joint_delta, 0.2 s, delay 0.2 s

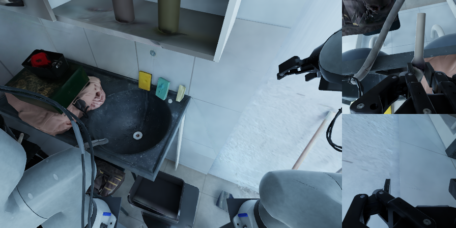R joints -4 -64 -8 -161 -2 125 -6, 345 -364 541, 47 2 -88, 2 100 3, 88. L joints 43 4 32 -148 -52 127 152, 213 638 251, 55 -30 -78, 55 83 6, 22. Camera -93 30 888, 63 -2 -78, 0 -100 2

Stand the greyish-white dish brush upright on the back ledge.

L447352442385453530403479
